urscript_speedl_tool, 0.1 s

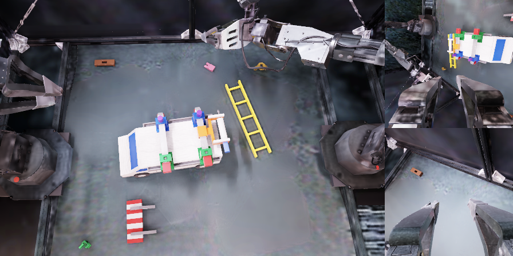R 53 620 488, -70 50 50, 71 40 59, 36. L -210 383 187, 72 69 3, -68 72 -15, 22. Camera 822, 1 94 34, 100 -1 0

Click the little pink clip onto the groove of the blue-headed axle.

speedl(in_tool([-0.031, 0.075, 0.064, -0.36, -0.47, -0.46]), a=5) # right
rq_move(118) # right
speedl(in_tool([0.000, 0.000, 0.000, 0.00, 0.00, 0.00]), a=5) # left
rq_move(174) # left
